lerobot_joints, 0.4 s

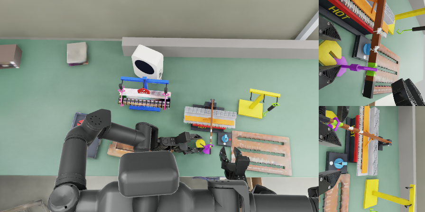R joints -16 -103 101 -138 -51 -43 -51, 254 -369 146, 82 -5 -57, -5 -100 1, 47. L joints 110 172 56 -89 68 -5 13, 305 -252 48, 14 -86 -48, -99 -16 -1, 48. Camera 0 -30 1278, 38 -1 -92, 1 -100 1
{"right_j1.pos": -16.2, "right_j2.pos": -103.1, "right_j3.pos": 101.4, "right_j4.pos": -138.2, "right_j5.pos": -51.5, "right_j6.pos": -42.6, "right_j7.pos": -50.8, "right_grip.pos": 44, "left_j1.pos": 109.9, "left_j2.pos": 171.6, "left_j3.pos": 55.9, "left_j4.pos": -88.9, "left_j5.pos": 68.2, "left_j6.pos": -5.3, "left_j7.pos": 13.1, "left_grip.pos": 44}

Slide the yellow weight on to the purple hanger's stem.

{"right_j1.pos": -16.2, "right_j2.pos": -103.1, "right_j3.pos": 101.4, "right_j4.pos": -138.2, "right_j5.pos": -51.5, "right_j6.pos": -42.6, "right_j7.pos": -50.8, "right_grip.pos": 44, "left_j1.pos": 114.2, "left_j2.pos": 173.0, "left_j3.pos": 60.7, "left_j4.pos": -88.3, "left_j5.pos": 65.3, "left_j6.pos": -0.7, "left_j7.pos": 14.0, "left_grip.pos": 4}
